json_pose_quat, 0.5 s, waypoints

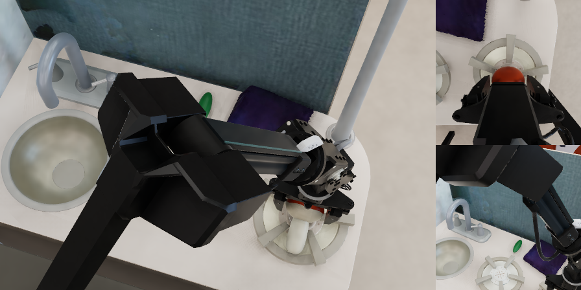R 270 -221 49, 7 -1 -100, -6 -100 1, 56. Camera 12 -168 721, 42 10 -90, 24 -97 0
{"arm": {"position": [0.270, -0.221, 0.049], "rotation": [0.005, 0.999, -0.031, 0.033], "gripper": 0.056}}

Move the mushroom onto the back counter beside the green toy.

{"arm": {"position": [0.274, -0.223, 0.046], "rotation": [0.009, 0.999, -0.033, 0.035], "gripper": 0.000}}
